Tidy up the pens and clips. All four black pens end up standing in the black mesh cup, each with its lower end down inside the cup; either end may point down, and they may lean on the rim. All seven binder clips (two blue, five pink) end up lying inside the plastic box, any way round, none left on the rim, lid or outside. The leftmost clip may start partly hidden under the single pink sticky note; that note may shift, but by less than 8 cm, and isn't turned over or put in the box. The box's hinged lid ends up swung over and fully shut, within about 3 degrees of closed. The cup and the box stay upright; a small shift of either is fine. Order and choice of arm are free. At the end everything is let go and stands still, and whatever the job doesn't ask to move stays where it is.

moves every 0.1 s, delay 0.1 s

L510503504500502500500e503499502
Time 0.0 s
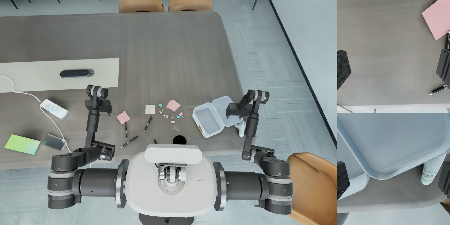C563 R614798395499600502600501499080e622779327 L397799398497600499600503501080e398779332

L536508516500506499500e511496508
L571517526500511498500e522494514
L599522526499516498500e532491518
L613523519499518499500e538488519
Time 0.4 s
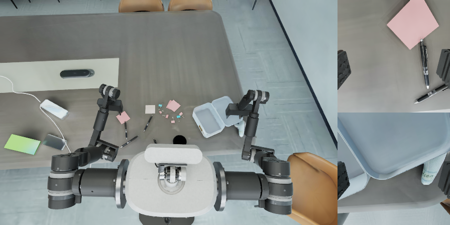C563 R614798395499600502600501499080e622779327 L419805404499600498599501490080e404778334

L615522510500517499500e539486518
L604518501501516500500e536486516
L580513496502512501500e529487512
L547506496501507501500e518491508
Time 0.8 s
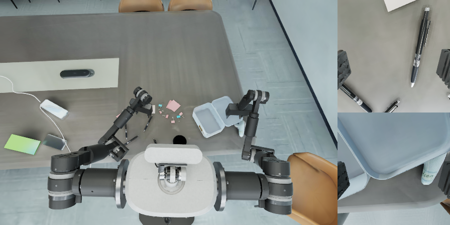C563 R614798395499600502600501499080e622779327 L465815406501600499594499467080e419774340

L516501499500503501500e506495504
L502498503
L498498503
L498498503
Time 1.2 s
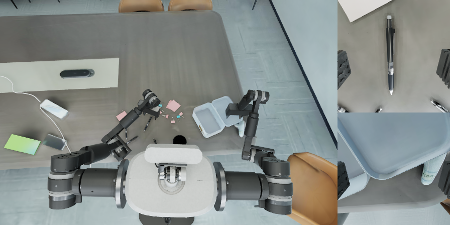C563 R614798395499600502600501499080e622779327 L473817404500600499593499462080e423772342

L498498502
L498498502
L498499502
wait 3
L499506500500500500487
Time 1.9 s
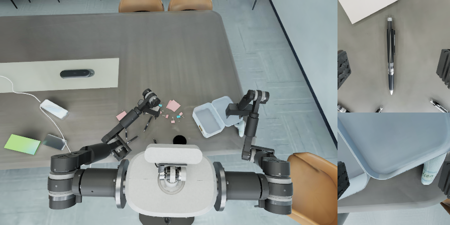C563 R614798395499600502600501499080e622779327 L474816405500600499593499462080e423772342

L499512500500500500487
L498514500500500500481
L497514500500500500484e485499504
L497514500500500500480e483498506
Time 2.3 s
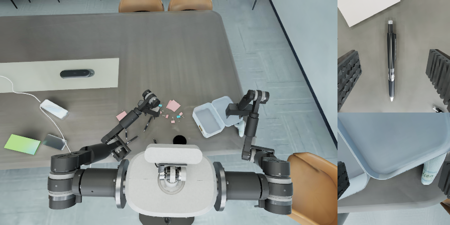C563 R614798395499600502600501499080e622779327 L474820405501600499593499463058e422772341

L494514501500500501484
L496513501500499501481
L497514500500500501484
L498514499500500500494e490499502
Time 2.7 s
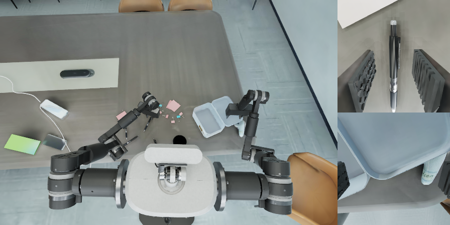C563 R614798395499600502600501499080e622779327 L473826406501600500593499463032e418772342

L499514499e489498504
L497511501
L498508500
L499505500
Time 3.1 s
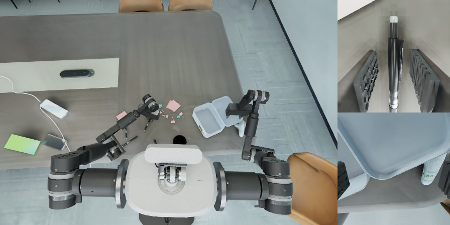C563 R614798395499600502600501499080e622779327 L472831405501600500593499463029e415772343

L500504500
L500502500500500500471e494496505
L499500499500500500471e492496506
L497499501500500501487
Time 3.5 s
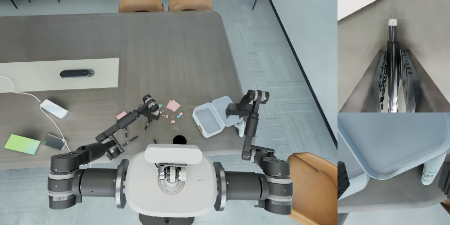C563 R614798395499600502600501499080e622779327 L473832406501600500593499463011e414772344

L499500501500500500492
L504490497500503498492
L508480493499505497492
L517477486498509493492
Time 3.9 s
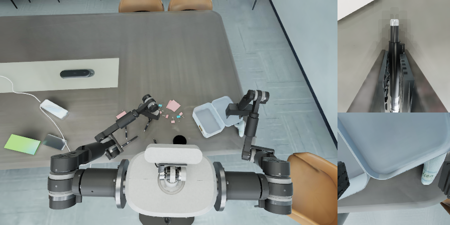C563 R614798395499600502600501499080e622779327 L474829404502600499592497461009e413771344

L525476479498513490492
L528476476499514489492e494501499
L528477475499514489492e495501500
L526477476499514490492
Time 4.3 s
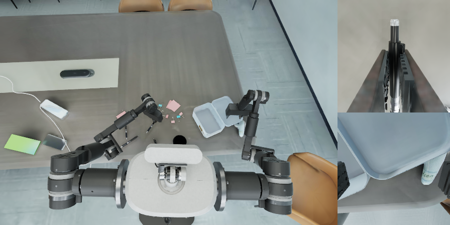C563 R614798395499600502600501499080e622779327 L484819396517598495581483444009e412772344

L528476476500513489492
L529476475500513488492
L529477474500513488492
L529476475501513488492
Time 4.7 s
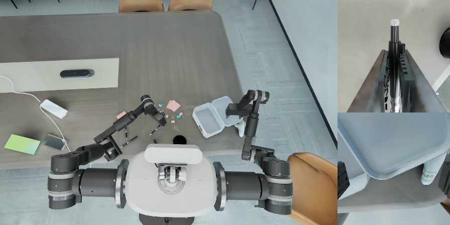C563 R614798395499600502600501499080e622779327 L495809385531594489564471429009e412773342

L528476474502513488492
L528476474503513488492
L529476474503513488492
L529476474503512488492
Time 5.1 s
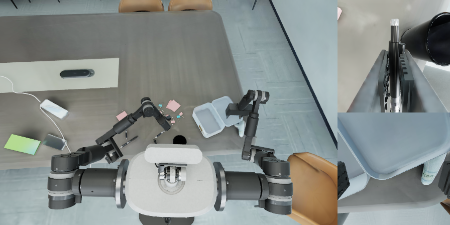C563 R614798395499600502600501499080e622779327 L507798374545588485543464417009e414775340

L529475474503512487492
L528476474504512487492e503502497
L527478475504511487492e502502497
L514488486502506493492
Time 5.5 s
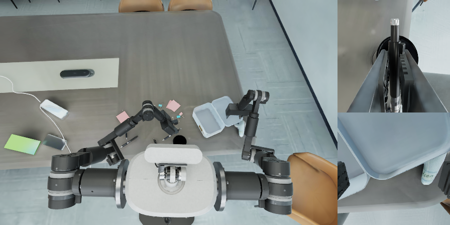C563 R614798395499600502600501499080e622779327 L520787363559578480519462409009e416776338

L502498496
hold
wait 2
L505498495502505495492
L509496492505509489492
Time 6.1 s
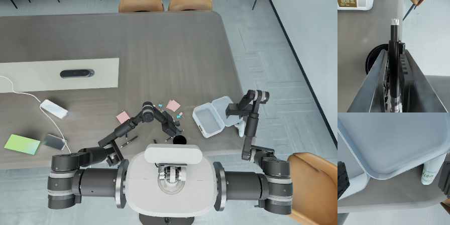C563 R614798395499600502600501499080e622779327 L523785361562575478512463408009e416777337

L505499495503505493492
L504500494503504494492
L509497492505508489492
L505499494502505493492
